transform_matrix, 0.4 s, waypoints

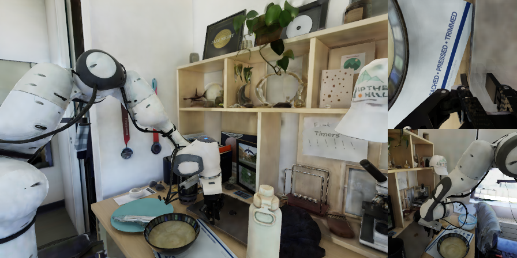R 596 -78 43, 16 3 -99, 99 6 16, 29. Camera 70 -559 502, 65 75 -13, 75 -66 -1
matrix: -0.065 0.985 0.159 0.596 0.998 0.062 0.029 -0.078 0.019 0.161 -0.987 0.043; gripper: 0.029

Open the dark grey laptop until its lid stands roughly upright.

matrix: -0.044 0.985 0.169 0.601 0.999 0.043 0.010 -0.075 0.003 0.169 -0.986 0.026; gripper: 0.030
